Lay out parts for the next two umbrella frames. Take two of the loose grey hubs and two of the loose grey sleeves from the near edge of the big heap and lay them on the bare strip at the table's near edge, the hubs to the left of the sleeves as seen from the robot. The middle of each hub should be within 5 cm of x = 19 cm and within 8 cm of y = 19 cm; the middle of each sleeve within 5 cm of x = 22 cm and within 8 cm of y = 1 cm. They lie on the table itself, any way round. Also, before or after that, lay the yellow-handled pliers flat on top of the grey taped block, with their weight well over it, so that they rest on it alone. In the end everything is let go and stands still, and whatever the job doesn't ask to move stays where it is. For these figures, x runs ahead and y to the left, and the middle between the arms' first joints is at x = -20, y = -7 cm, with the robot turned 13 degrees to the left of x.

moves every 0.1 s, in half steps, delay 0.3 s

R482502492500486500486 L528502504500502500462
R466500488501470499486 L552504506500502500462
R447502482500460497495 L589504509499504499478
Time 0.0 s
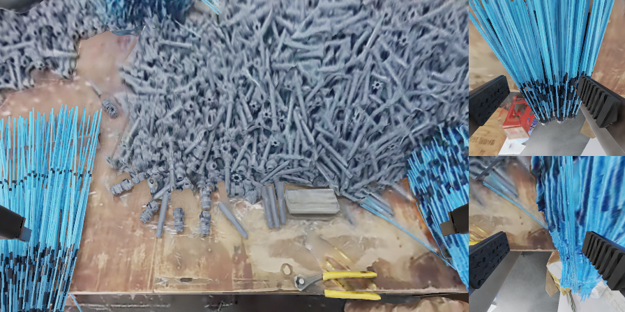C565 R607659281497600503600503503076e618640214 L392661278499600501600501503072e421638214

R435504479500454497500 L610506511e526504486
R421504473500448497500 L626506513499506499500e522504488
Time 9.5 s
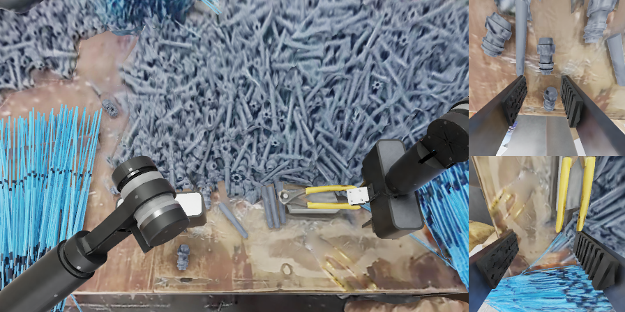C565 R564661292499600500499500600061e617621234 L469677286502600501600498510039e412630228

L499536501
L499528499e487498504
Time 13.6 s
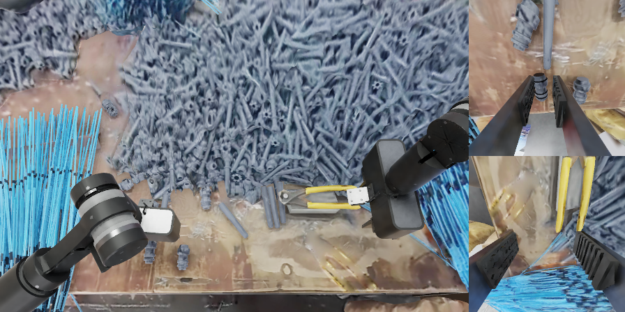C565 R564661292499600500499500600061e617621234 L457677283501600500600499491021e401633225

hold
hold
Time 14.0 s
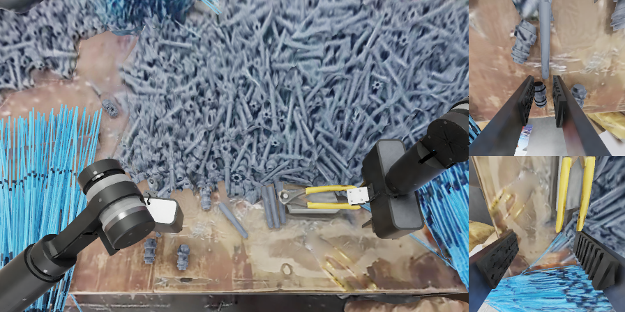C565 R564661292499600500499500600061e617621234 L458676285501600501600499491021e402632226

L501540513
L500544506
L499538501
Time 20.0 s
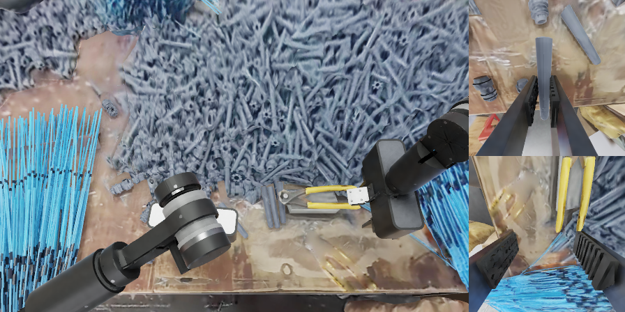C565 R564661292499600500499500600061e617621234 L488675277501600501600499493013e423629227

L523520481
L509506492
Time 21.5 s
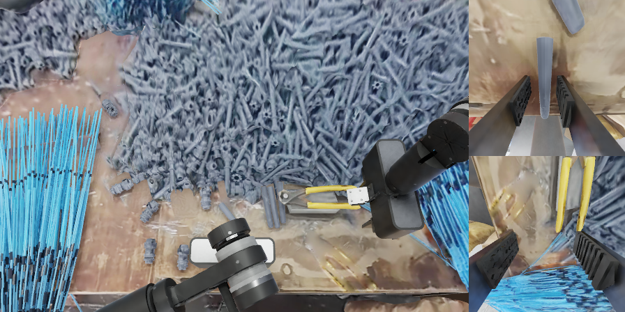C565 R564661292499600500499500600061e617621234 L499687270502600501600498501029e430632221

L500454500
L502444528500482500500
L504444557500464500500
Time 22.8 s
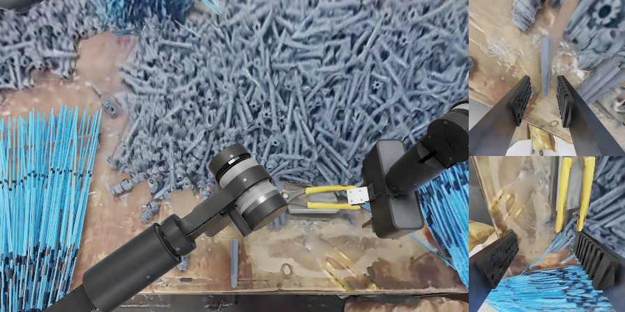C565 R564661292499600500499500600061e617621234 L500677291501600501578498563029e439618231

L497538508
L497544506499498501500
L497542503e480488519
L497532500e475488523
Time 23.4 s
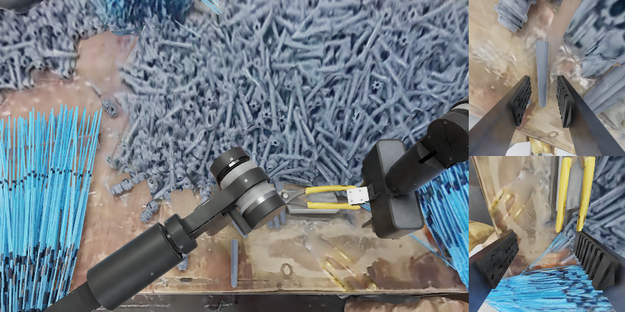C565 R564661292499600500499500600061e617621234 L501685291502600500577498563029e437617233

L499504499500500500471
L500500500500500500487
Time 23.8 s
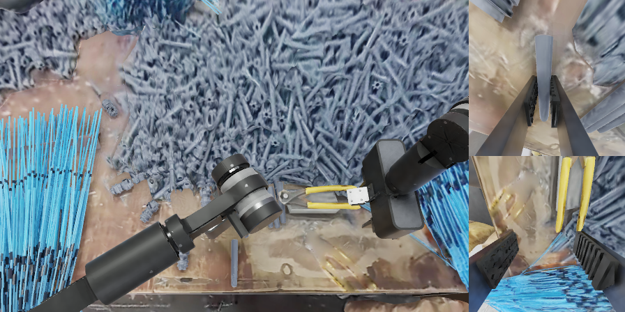C565 R564661292499600500499500600061e617621234 L500688292501600501577499563013e436617234

L500472500
L500442500
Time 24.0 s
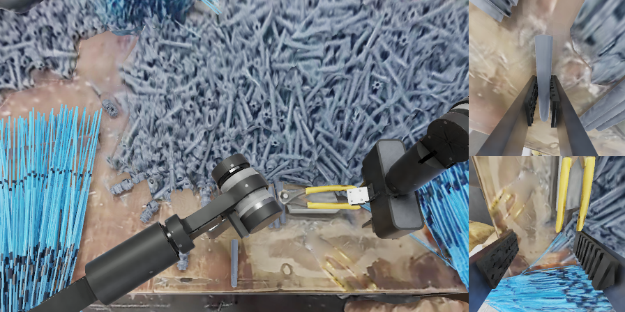C565 R564661292499600500499500600061e617621234 L500688292501600501577499563013e436617234

L521434469500522500490
L538440436500542500490e494504500
L549476415501560499489e497516489
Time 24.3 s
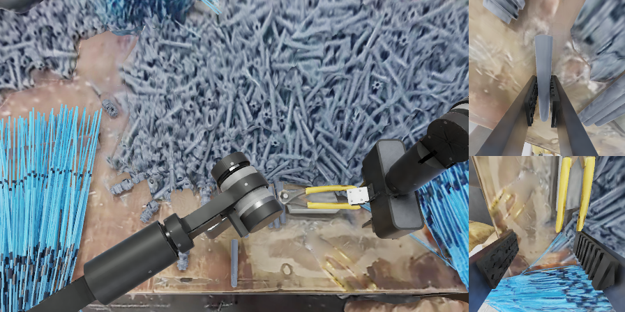C565 R564661292499600500499500600061e617621234 L500682292501600500578499563013e436616234

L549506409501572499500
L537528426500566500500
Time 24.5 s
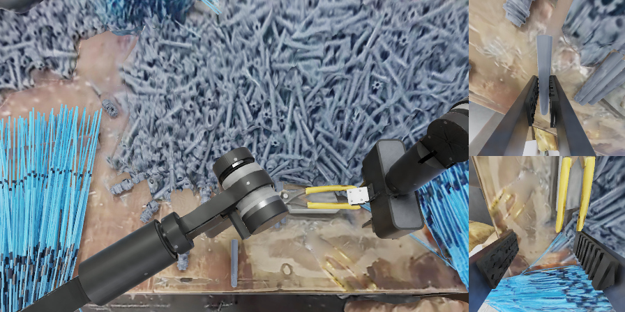C565 R564661292499600500499500600061e617621234 L504675285501600500586499551000e435616234

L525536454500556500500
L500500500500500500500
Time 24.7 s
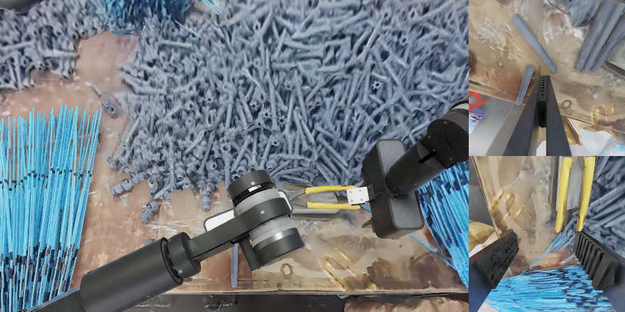C565 R564661292499600500499500600061e617621234 L509675276501600501597499525000e435618233

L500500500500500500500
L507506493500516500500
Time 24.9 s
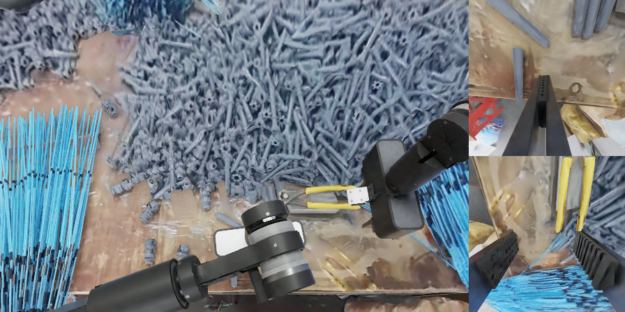C565 R564661292499600500499500600061e617621234 L512679271502600501600498503000e435619232

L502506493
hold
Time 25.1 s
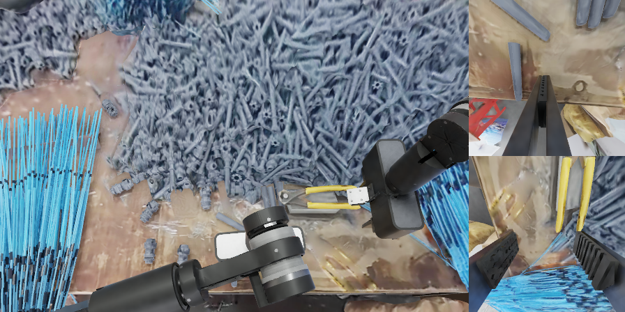C565 R564661292499600500499500600061e617621234 L511678272502600501600498506000e435620232

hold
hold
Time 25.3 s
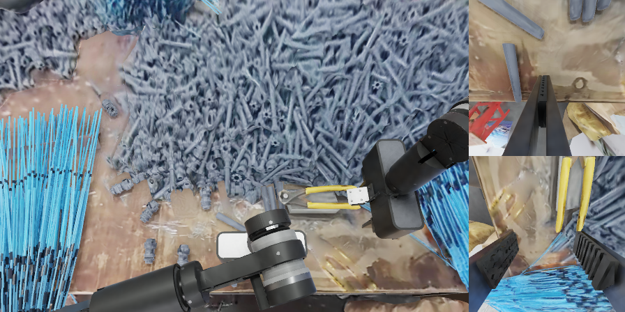C565 R564661292499600500499500600061e617621234 L511679270501600500600499503000e435620232

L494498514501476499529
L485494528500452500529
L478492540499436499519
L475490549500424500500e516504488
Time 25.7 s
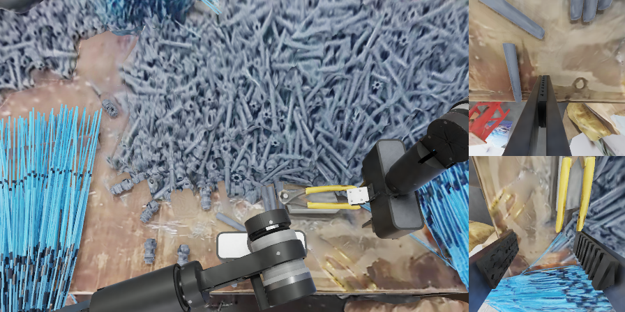C565 R564661292499600500499500600061e617621234 L510679273501600501599499516020e435620232

L475490549500420500500e517500492
L481492543499420499500
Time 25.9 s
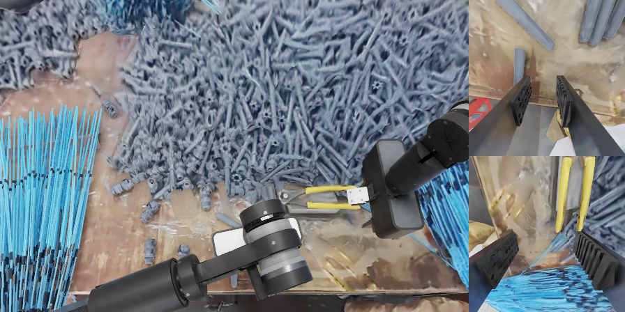C565 R564661292499600500499500600061e617621234 L509678276501600501594498535029e436620231

L479494542500434500500
L485496534500444500500
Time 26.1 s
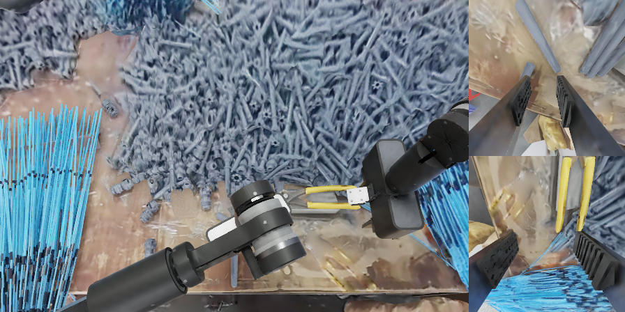C565 R564661292499600500499500600061e617621234 L506677282501600501578499562029e437620231

L493498515500470500500e491490514
L498500504e488494511
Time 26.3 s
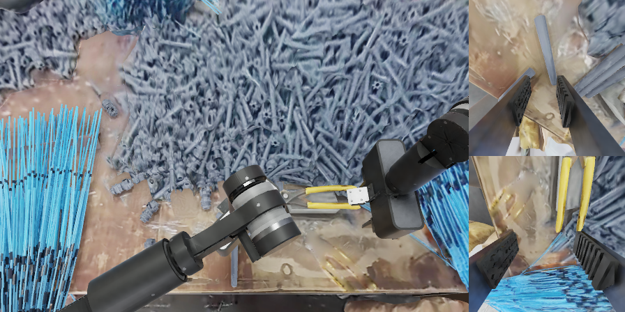C565 R564661292499600500499500600061e617621234 L503677287500600501555499584029e439619231

L496500504
hold
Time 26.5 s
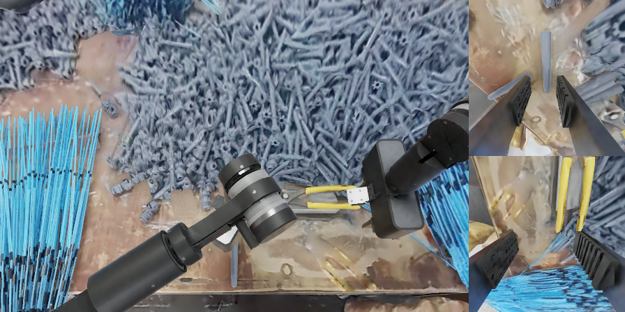C565 R564661292499600500499500600061e617621234 L503677287500600501548499588029e438618232

hold
hold
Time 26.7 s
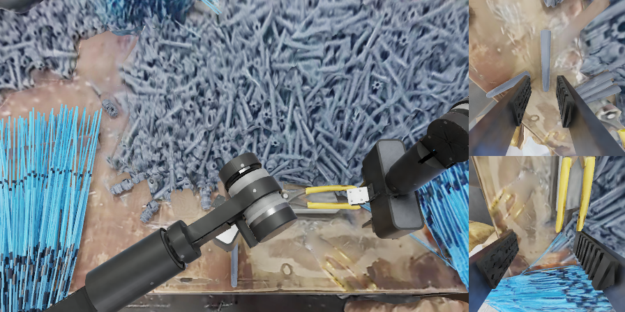C565 R564661292499600500499500600061e617621234 L503676288500600501548499588029e438618232

hold
L493518507
L484536512
L483544511499498499500
L487546507e477500511
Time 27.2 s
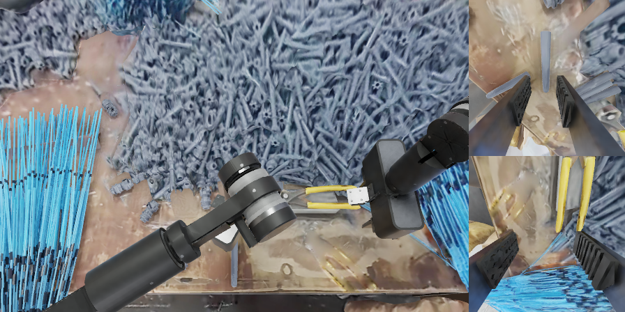C565 R564661292499600500499500600061e617621234 L503678289501600501548499588029e438618232

L493538501e481496512
L489530503
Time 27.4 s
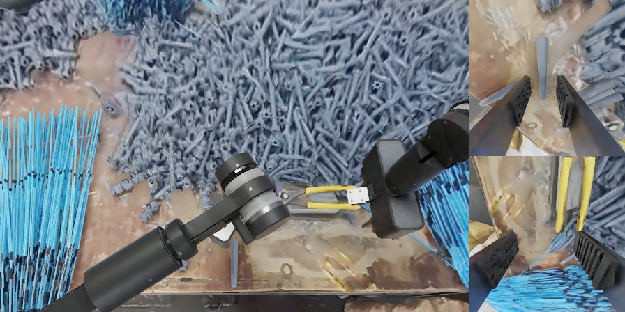C565 R564661292499600500499500600061e617621234 L501682290501600501548498588029e436618233

L496514501501500501471
L500504500500500500471
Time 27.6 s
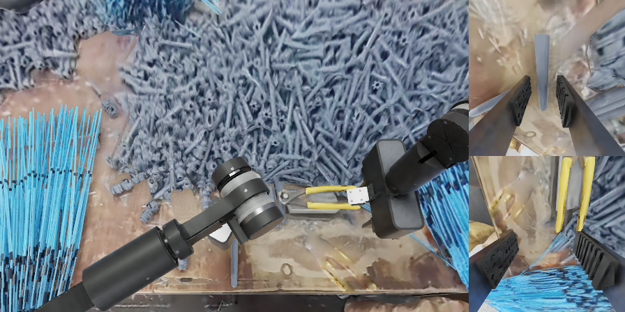C565 R564661292499600500499500600061e617621234 L500687290501600501548499588029e434618233

L500500500500500500487
L500500500500500500488
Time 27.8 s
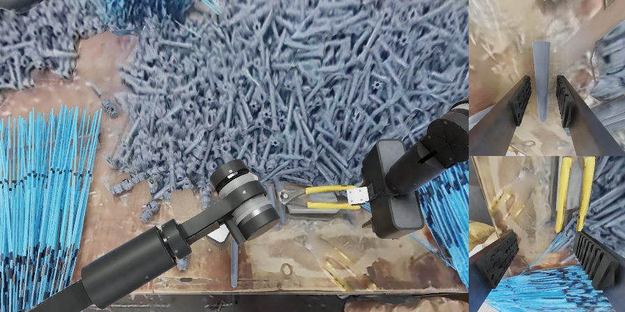C565 R564661292499600500499500600061e617621234 L500688290501600501548499588014e434618233

L500500500500500500488
L500500500500500500488
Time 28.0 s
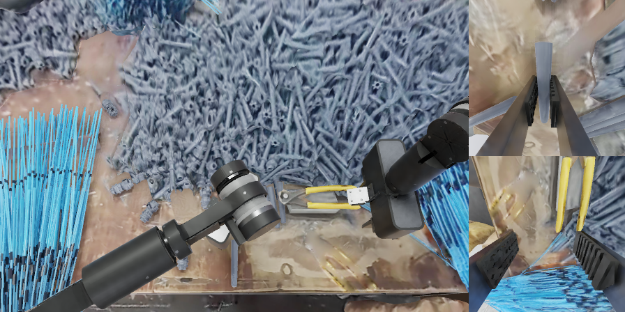C565 R564661292499600500499500600061e617621234 L500688291501600501548499588013e434618233

L500484500
L500466500
L504450499500506500490
L506444497500512500490
L520450472501534499490
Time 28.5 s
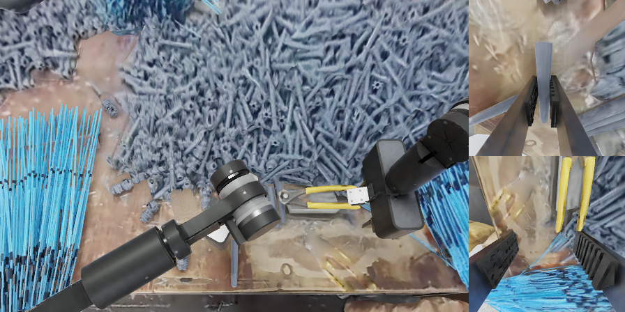C565 R564661292499600500499500600061e617621234 L500684290501600501548499587013e434618234

L534462448501556499490
L538484436500570500490
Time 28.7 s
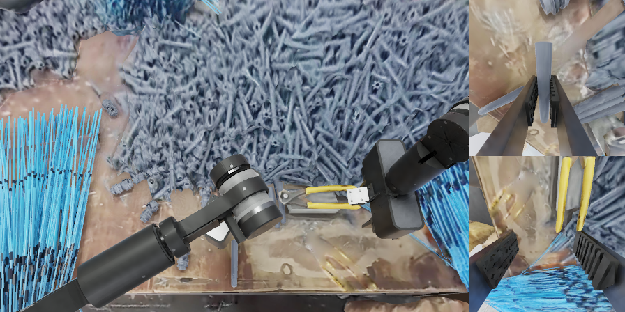C565 R564661292499600500499500600061e617621234 L500679289501600500551500586013e434617235

L540502434500576500490
L533516444500576500490
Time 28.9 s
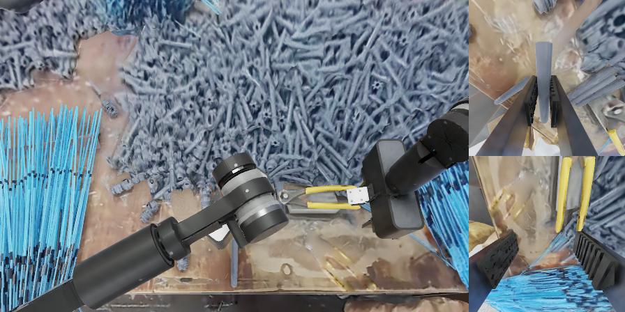C565 R564661292499600500499500600061e617621234 L504674283501600501573498568013e434617235

L527524455500574500490e513520479
L516528471501562501490e516524474
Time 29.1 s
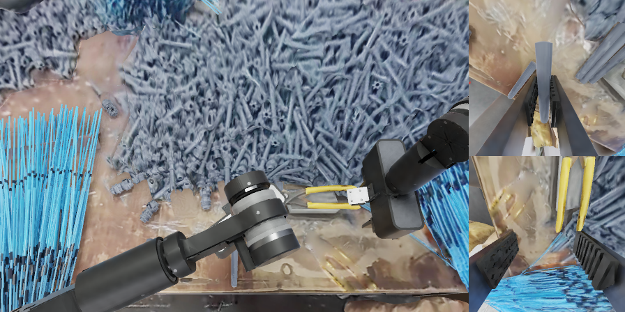C565 R564661292499600500499500600061e617621234 L507674277501600501587499550013e434617235

L516528474499552499490
L507516487500528500490
